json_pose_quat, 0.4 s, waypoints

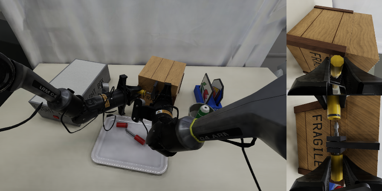R 363 -90 112, 92 -10 -39, 37 -16 91, 17. L 401 1 108, 61 -76 -23, 24 -10 97, 18. Camera 20 -22 492, 68 0 -73, 2 -100 1
{"right": {"position": [0.363, -0.090, 0.112], "rotation": [0.388, 0.651, 0.521, 0.392], "gripper": 0.017}, "left": {"position": [0.401, 0.001, 0.108], "rotation": [0.597, 0.722, 0.305, 0.171], "gripper": 0.018}}

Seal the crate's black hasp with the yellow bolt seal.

{"right": {"position": [0.363, -0.087, 0.112], "rotation": [0.391, 0.652, 0.519, 0.391], "gripper": 0.000}, "left": {"gripper": 0.000}}
